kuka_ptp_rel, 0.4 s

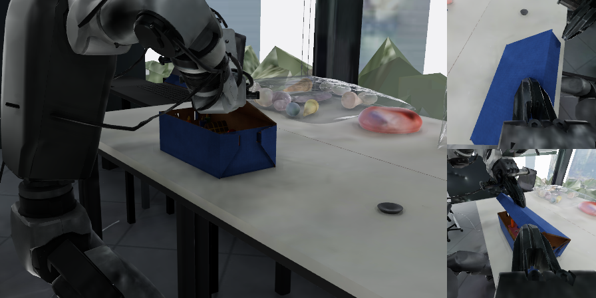R joints -9 -100 46 -31 66 -39 22, 218 -98 163, 48 87 -13, 88 -48 1, 0. L joints -75 62 -46 -25 -78 56 -16, 261 -5 155, 18 -72 -67, -97 -24 0, 0. Camera -313 -909 326, 54 80 -27, 83 -56 0

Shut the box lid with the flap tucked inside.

R: PTP_REL {A1 -2.42, A2 7.34, A3 0.40, A4 4.39, A5 -2.66, A6 4.24, A7 1.02}
